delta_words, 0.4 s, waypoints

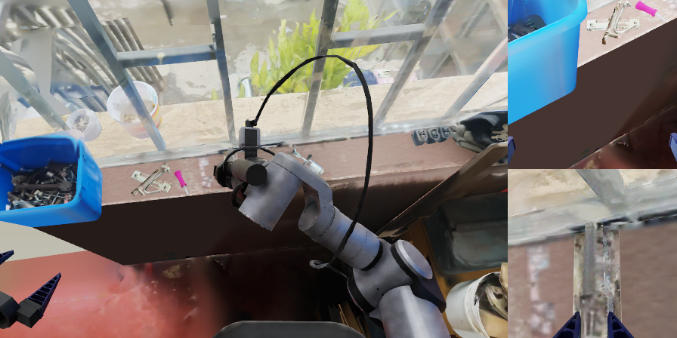R -62 802 334, -32 79 53, 94 33 7, 19. L -413 670 95, 31 59 74, 92 1 -39, 103. Camera 850, -1 92 39, 100 2 0

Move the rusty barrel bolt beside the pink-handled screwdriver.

R left 38 down 7 near 7 tipaway 4 ccw 1 tipright 5 close 19
